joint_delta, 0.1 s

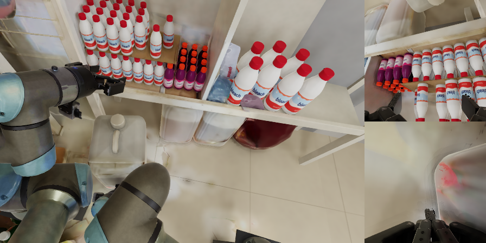R joints 163 -11 95 -182 -109 -207, 126 200 47, 35 4 -94, 92 15 35, 0. L joints -72 -35 -152 -32 65 17, 354 235 712, 80 -18 -57, 19 98 -3, 88. Camera -6 -8 1201, 49 0 -87, 25 -96 14

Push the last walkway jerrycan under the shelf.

R489497486514496501501
